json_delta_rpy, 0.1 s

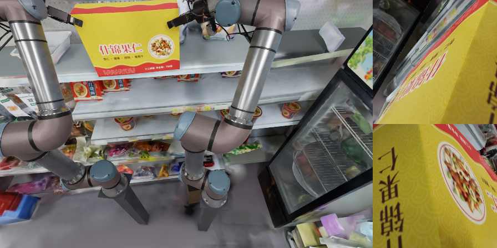R 411 -44 557, 28 86 -42, -93 35 11, 88. L 335 310 564, 41 -73 -55, 71 63 -31, 88. Camera -369 -174 851, 64 6 -77, 10 -100 0

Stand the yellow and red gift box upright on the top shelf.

{"right": {"position": {"x": 5.6, "y": 1.3, "z": -0.3}, "grip": 0.99}, "left": {"position": {"x": 5.8, "y": 1.3, "z": -0.2}, "rotation": {"roll": 0.0, "pitch": 0.0, "yaw": 0.2}}}
